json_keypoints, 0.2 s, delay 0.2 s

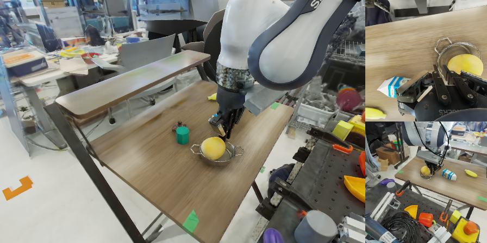R 531 81 42, 2 -1 -100, -2 100 -1, 17. Camera 306 467 401, 58 -57 -58, -69 -72 1
{"arm": {"points": [528.5, 81.8, 162.4, 531.4, 62.5, 42.5, 530.8, 99.6, 42.3]}}

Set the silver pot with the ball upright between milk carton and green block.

{"arm": {"points": [519.2, 81.5, 268.2, 520.3, 35.8, 148.2, 518.7, 126.9, 148.1]}}
